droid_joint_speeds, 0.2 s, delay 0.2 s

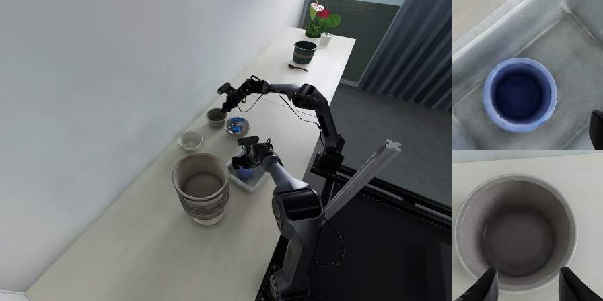R joints 2 128 -108 -2 40 4, 583 -320 132, 57 -5 -82, -8 -100 0, 41. L joints -51 108 -78 2 37 -3, 305 -51 124, 29 -34 -89, -75 -66 0, 100. Camera 120 447 837, 33 -55 -77, -86 -51 0

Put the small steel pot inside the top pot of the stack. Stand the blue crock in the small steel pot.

[-0.10, 0.31, -0.21, -0.17, -0.21, 0.21, 0.60, 0.01, 0.15, 0.07, 0.00, -0.22, 0.00, 0.00]
